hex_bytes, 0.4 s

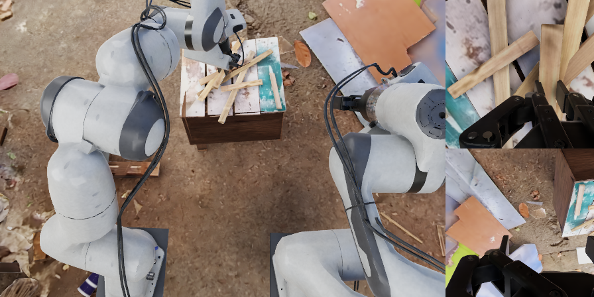R 313 763 369, 3 88 48, -100 0 5, 88. L -3 1029 615, 14 98 -12, -90 18 41, 20. Camera 1402, 0 95 32, 100 1 0

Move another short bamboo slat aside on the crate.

8008008008008008000138127F27027FD7FE80BFFF
